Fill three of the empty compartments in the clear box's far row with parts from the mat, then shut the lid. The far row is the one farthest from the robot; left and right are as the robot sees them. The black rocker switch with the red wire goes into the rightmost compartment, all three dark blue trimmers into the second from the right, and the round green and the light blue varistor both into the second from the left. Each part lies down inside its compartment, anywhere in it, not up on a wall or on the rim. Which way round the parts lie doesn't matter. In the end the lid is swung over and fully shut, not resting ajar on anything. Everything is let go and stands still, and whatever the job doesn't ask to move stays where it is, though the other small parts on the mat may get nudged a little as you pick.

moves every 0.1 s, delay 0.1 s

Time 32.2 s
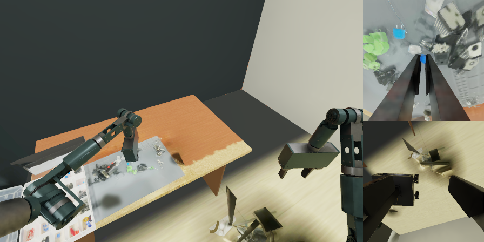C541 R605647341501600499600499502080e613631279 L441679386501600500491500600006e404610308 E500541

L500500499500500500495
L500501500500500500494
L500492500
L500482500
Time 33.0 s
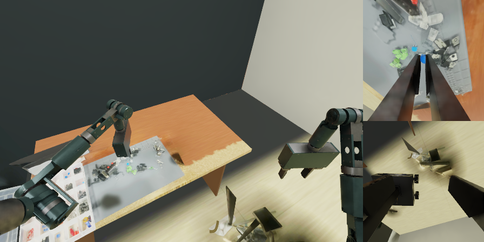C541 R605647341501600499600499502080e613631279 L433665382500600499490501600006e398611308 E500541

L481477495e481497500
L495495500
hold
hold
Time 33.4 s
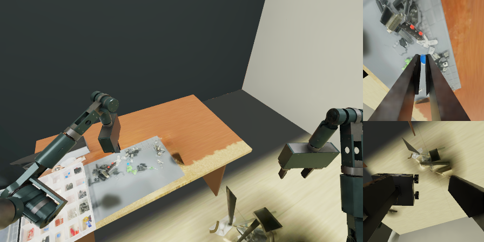C541 R605647341501600499600499502080e613631279 L425656381500600500490500599006e390611306 E500541

hold
L490504497500499499494e495505495
L462514489499497497494e484518482
L428523477498494497494e472530465
L402525464499490499494e464534453
L393522455500489501494e463531447
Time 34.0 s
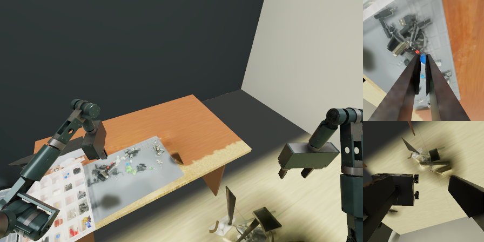C541 R605647341501600499600499502080e613631279 L404663374504600499484502599006e383619297 E500541

L405515455501491503494e469523452
L439507468500494503494e481513468
L477502486e493504488
L497500498
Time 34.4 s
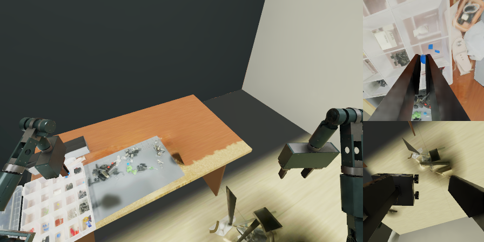C541 R604647342501600499600499502080e613631279 L369668358500600499472501596006e371627281 E500541

hold
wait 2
L501506501
L501512502
L501513502
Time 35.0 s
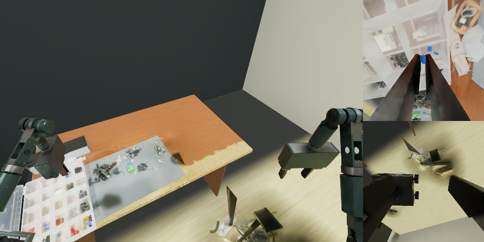C541 R605647341501600499600499502080e613631279 L370669359500600500473500596006e371628280 E500541

L501514501
L502514501
L501509501
L500505500
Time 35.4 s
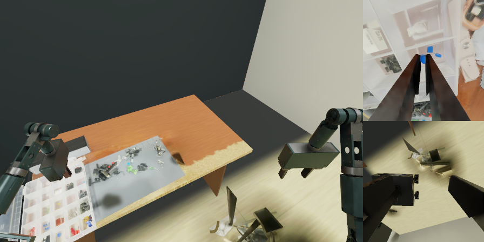C541 R605647341501600499600499502080e613631279 L370675360500600500473500596006e372628279 E500541

L500502500500500500514
L500500500500500500506
hold
hold
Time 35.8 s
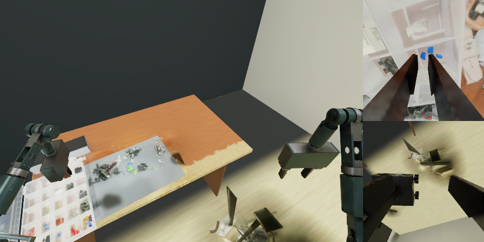C541 R605647341501600499600499502080e613631279 L370676360500600500473500596013e372629279 E500541

hold
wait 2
L500485500
L500468500
L515460507
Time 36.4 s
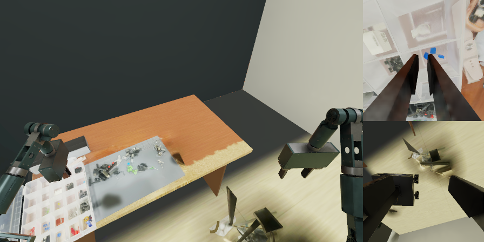C541 R605647341501600499600499502080e613631279 L370672359500600498473502596012e372628280 E500541

L530458512
L521476509
L505494504
hold
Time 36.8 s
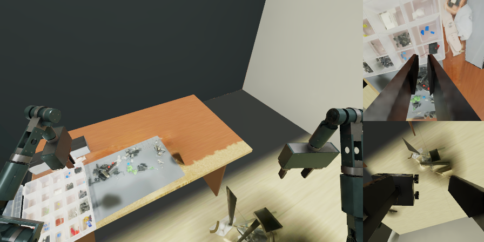C541 R605647341501600499600499502080e613631279 L379659363501600500474500596012e376625287 E500541

hold
hold
L514506507500504500500e506500503
L551521523501515499500e523499513
L590532535501527498500e540496522
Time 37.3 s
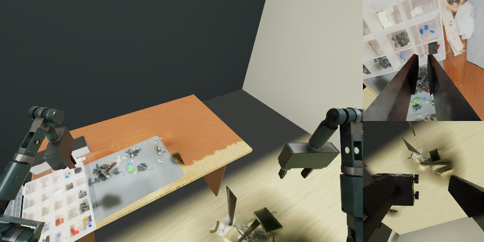C541 R604647341501600499600499502080e613631279 L383662365500600500479500598012e378624289 E500541

L610532535502532500500e549491527
L603524528503530501500e547488523
L569513516502520501500e532490515
L527504505501507501500e512496506
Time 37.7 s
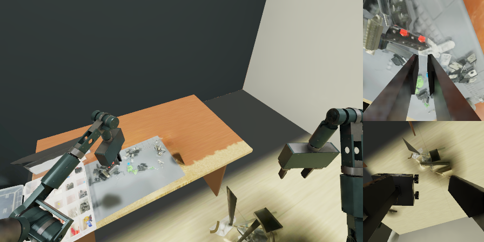C541 R605647341501600499600499501080e613631279 L426674378502600503522497598012e396622297 E500541

L504500501
hold
hold
hold
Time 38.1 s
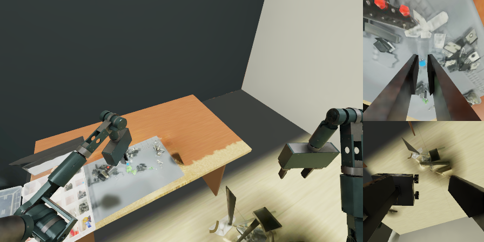C541 R605647341501600499600499502080e613631279 L430674379501600504525496597012e398621299 E500541

hold
L499506500499500500506
L498511500499500500506
L499509500
L500507499499500500500
L502504499
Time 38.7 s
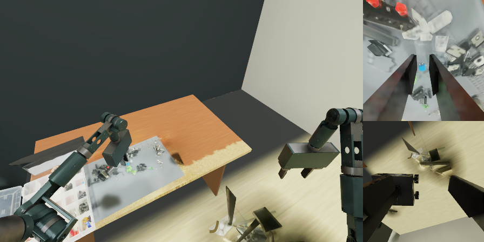C541 R605647341501600499600499502080e613631279 L429677379501600503525497597017e398620299 E500541

L505502499499500500500
L505501499e498496504
L505500499e496496504
L503500499499500500500
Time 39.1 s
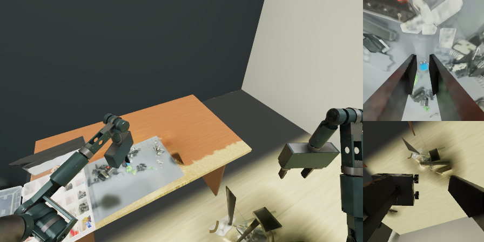C541 R605647341501600499600499502080e613631279 L431679378501600501525499597017e398620299 E500541

L500502500
L500502501
L500502500
L500502500499500501488
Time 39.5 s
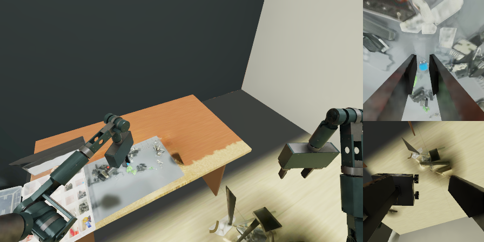C541 R605647341501600499600499502080e613631279 L431679378500600500524500597018e398619300 E500541

L500501500499500501488
hold
hold
hold
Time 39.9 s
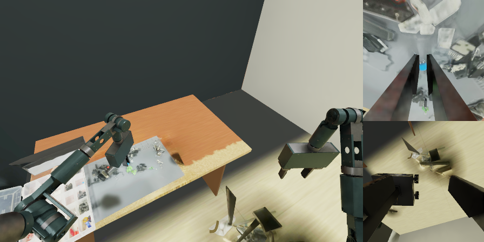C541 R605647341501600499600499502080e613631279 L431679379500600500524500597010e398619301 E500541

L500491500
L500482499
L486470495
L471460490e475500498
L466458489e473499498
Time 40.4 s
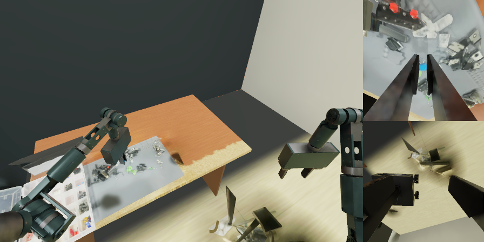C541 R605647341501600499600499502080e613631279 L427670376500600499525501597010e396618301 E500541

L466459489
L481477495
L495495501
hold
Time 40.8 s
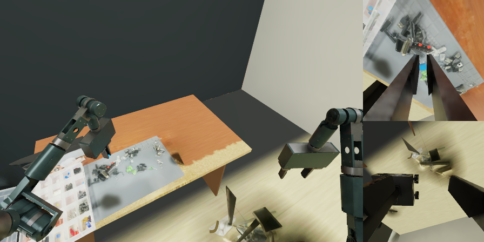C541 R605647341501600499600499502080e613631279 L415656373499600500524500597010e387617301 E500541

hold
L499500499500501499490e499501499
L495502498500503499490e498502497
L489504498500505499491e496504495
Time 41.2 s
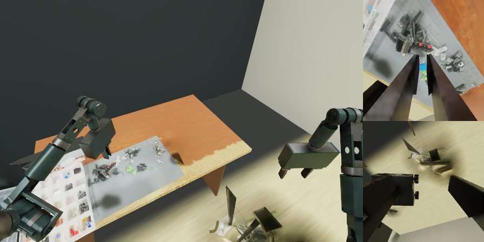C541 R605647341501600499600499502080e613631279 L415657373500600499526501597010e387618300 E500541

L484505496500507499491e494505493
L478506495500509499491e493507491
L474507493499510498491e492508489
L470508491499511498491e491509487
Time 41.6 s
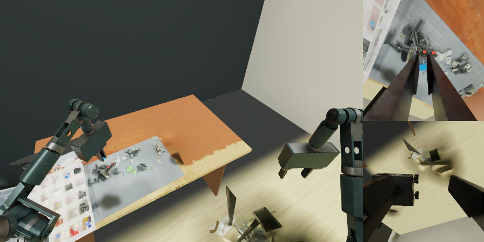C541 R605647341501600499600499502080e613631279 L408659371502600499538500593010e385620297 E500541

L467509490500513499491e490510485
L464510488501513499491e489510483
L462509486501514499491e489510482
L460509484500514499491e489509483
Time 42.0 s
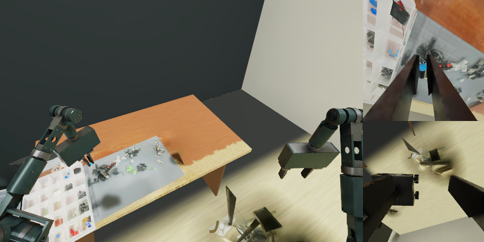C541 R605647341501600499600499502080e613631279 L393663367504600499556499583010e381624290 E500541

L459508483500514499491e489508482
L458507482501514500491e489508482
L459507481501514501491e490508481
L461506480501514501491e491507483
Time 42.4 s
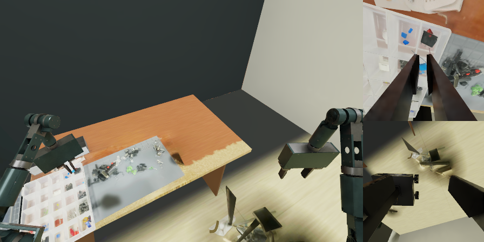C541 R605647341501600499600499502080e613631279 L375666360504600499574498568010e376628283 E500541

L463504480501512501491e491506483
L466503481500511501491e491504485
L469502482500510501491e492503487
L473501484500509501491e494503488
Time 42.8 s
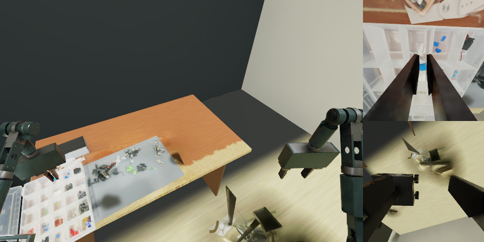C541 R605647341501600499600499502080e613631279 L360668352502600499585498552010e372630276 E500541

L479501487500507501491e495503490
L485501491501505501491e497502492
L491500494500503501491e498502495
L497500497e499500498
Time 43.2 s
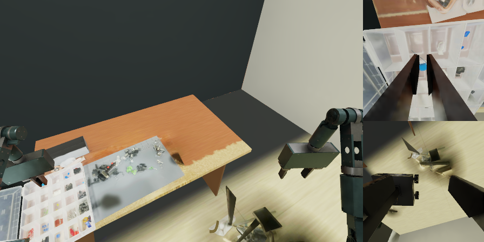C541 R605647341501600499600499502080e613631279 L352668347501600500590500544010e370631273 E500541

hold
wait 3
L499506500
L499512500
L499513500
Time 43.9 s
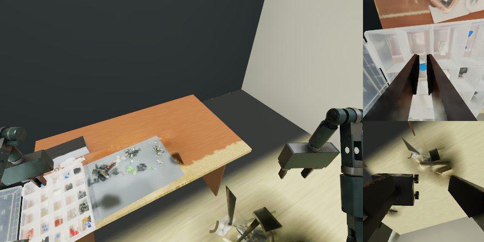C541 R605647341501600499600499502080e613631279 L351670347500600500590500543010e370631272 E500541

L499513500
L500514500
L499514500
L499509499
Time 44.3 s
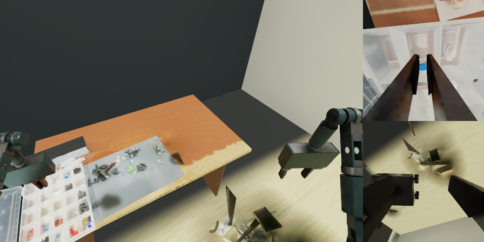C541 R605647341501600499600499502080e613631279 L350675347500600500590500543010e370632270 E500541

L500505499
L500503500500500500514
L500501500500500500506
hold
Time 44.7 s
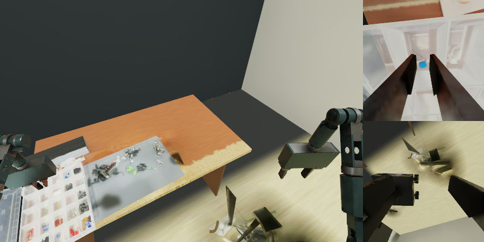C541 R605647341501600499600499502080e613631279 L350677347499600500590501544018e370632269 E500541

hold
hold
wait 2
L500480500
L500462499
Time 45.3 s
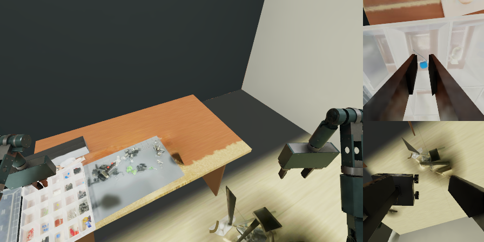C541 R605647341501600499600499502080e613631279 L350676346499600499590501543016e370632270 E500541

L515456505501500500491
L530457508501500500491
L520476507
L505495503
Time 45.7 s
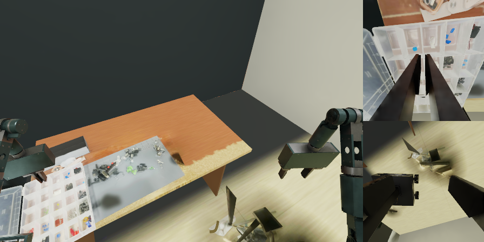C541 R605647341501600499600499502080e613631279 L357660348500600500590500543005e372630276 E500541

L500500500
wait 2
L505502503500502500500e501500501
L521506511500510500500e505500504
L542510521500520499500e509499509
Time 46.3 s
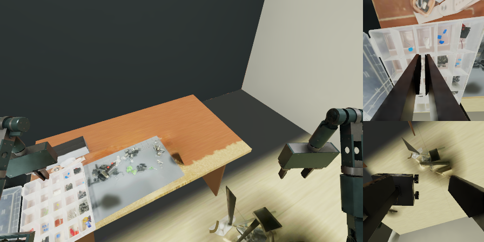C541 R605647341501600499600499502080e613631279 L360660349500600500592500540005e373630278 E500541

L561514527500528499500e513498513
L575516527501534500500e516497515
L585516523501538500500e519497517
L589516517501539500500e521495518
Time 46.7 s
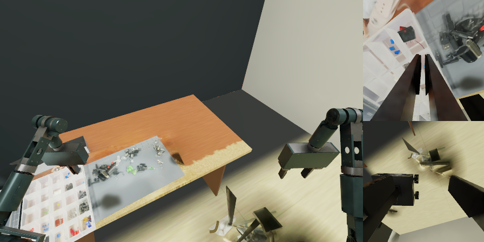C541 R605647341501600499600499502080e613631279 L388666360500600501600500495005e379629283 E500541

L589515510501537501500e521495517
L581514503501534502500e520494516
L569511499501530501500e518495513
L552508496501523501500e514496509
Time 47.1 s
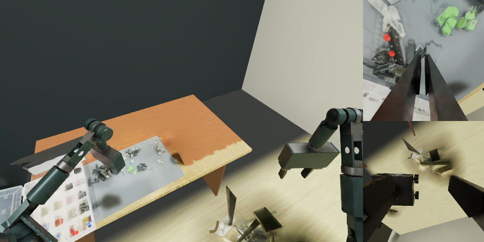C541 R605647341501600499600499502080e613631279 L424673363500600502582501443005e387627290 E500541

L530504497501513501500e508498505
L510501498500504500500e502499501
hold
hold
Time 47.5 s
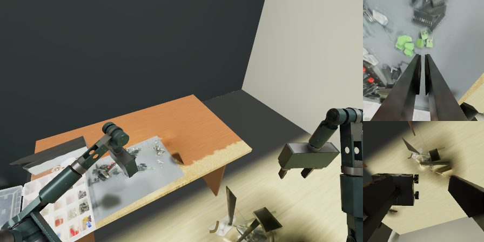C541 R605647341501600499600499502080e613631279 L437674362501600503571502430005e391626292 E500541

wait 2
L501505501
L502511501
L501510500
L500507499498500500500
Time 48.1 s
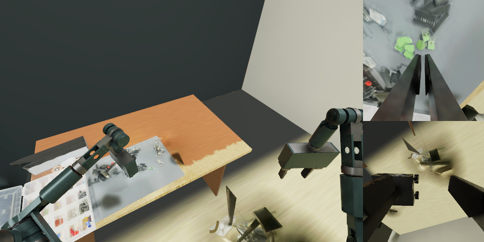C541 R605647341501600499600499502080e613631279 L437676363501600503572501430005e391626292 E500541

L500504500
L500502500
L501500503500500500514
L502500507500500500514
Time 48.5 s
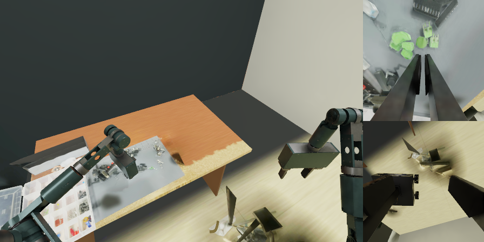C541 R605647341501600499600499502080e613631279 L436679363500600501572501431010e392626292 E500541

L503500507
L504500506
L505500506
L505499505
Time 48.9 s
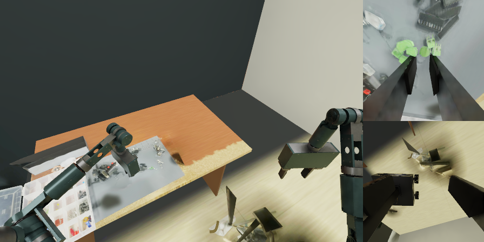C541 R605647341501600499600499502080e613631279 L437679365500600501572501431018e393625294 E500541

L503500503
L501502501
L500503500499501500500
L500503500
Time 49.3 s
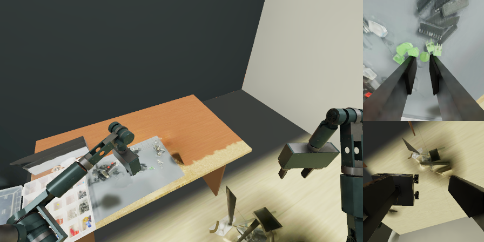C541 R605647341501600499600499502080e613631279 L438679367500600501572501430018e394624295 E500541

L500501500500500500488
L500500500500500500488
L500501500500500500495
L501500500500500500495
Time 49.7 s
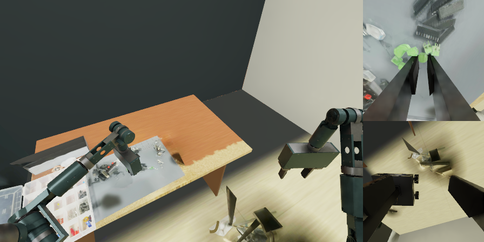C541 R605647341501600499600499502080e613631279 L439679367501600500571500430012e395623295 E500541

L500500500500500500495
L500491500
L500482500
L485471497
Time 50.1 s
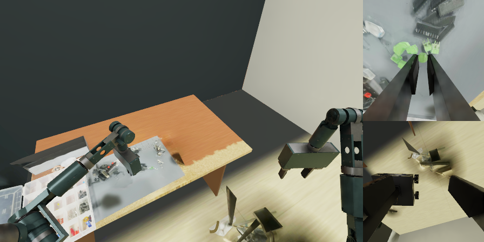C541 R605647341501600499600499502080e613631279 L439678366500600500571500430012e394623296 E500541

L470461495
L465458495
L466458494
L465458494
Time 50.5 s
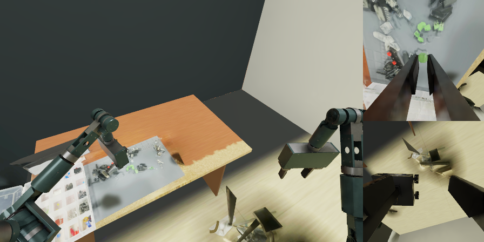C541 R605647341501600499600499502080e613631279 L427661364500600500571500430012e388621297 E500541

L465458494
L481476498
L496494501
hold
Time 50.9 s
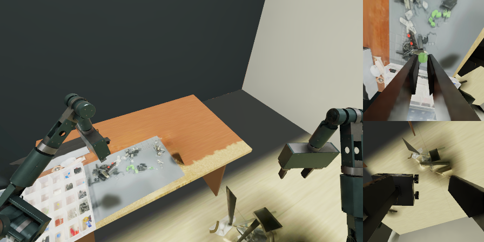C541 R605647341501600499600499502080e613631279 L416647362500600501572501430012e381618298 E500541

hold
hold
L495503500499497500490e498500499
L481511499498488500490e490503493
L463520497498478499490e479506485
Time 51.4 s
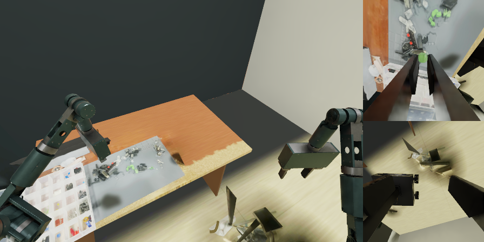C541 R605647341501600499600499502080e613631279 L415648362501600500575499433012e380619297 E500541

L447527494497470499490e470508477
L434530490497464499490e465507472
L425529487498460500490e462506468
L420526485498458502490e462502467
